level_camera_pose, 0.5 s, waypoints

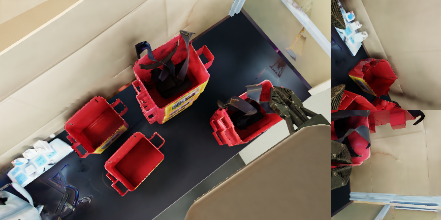R 297 740 189, -53 21 82, 84 3 54, 3. L -309 732 -128, -4 57 82, 100 0 5, 95. Camera 992, 0 98 18, 100 0 0
R574685297447521582584503554003 L423683218496557582600500505095

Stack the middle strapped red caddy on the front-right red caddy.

R574685297447521582584504554032 L423683218495557582600501505095
